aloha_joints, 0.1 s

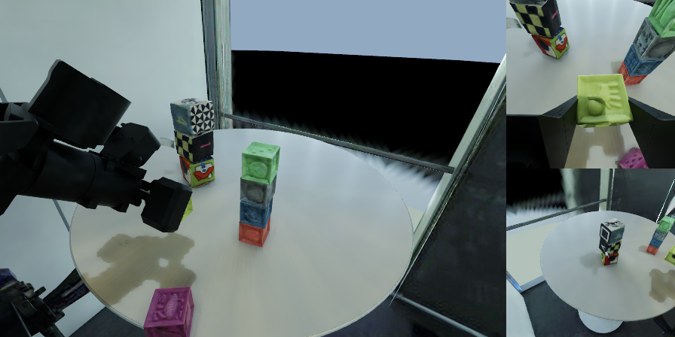R joints -14 88 52 -8 -14 -13, 410 -59 152, 74 7 -67, 9 -100 0, 45. Camera 229 -350 388, 73 47 -49, 55 -83 3
[-0.243, 1.529, 0.912, -0.148, -0.244, -0.235, 0.53]

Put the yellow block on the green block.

[-0.219, 1.502, 1.156, -0.402, -0.140, -0.125, 0.41]
